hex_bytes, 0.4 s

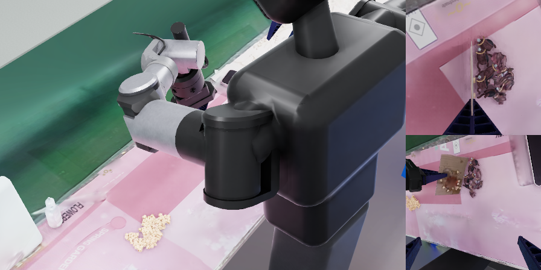R 201 911 1268, -54 80 -27, 57 58 58, 103. L -5 1088 1155, 19 94 29, 87 -30 39, 1. Camera 1162, 0 71 71, 100 0 0

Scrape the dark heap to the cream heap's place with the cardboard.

8008008008008008000007C083F52796A7F2847FFF
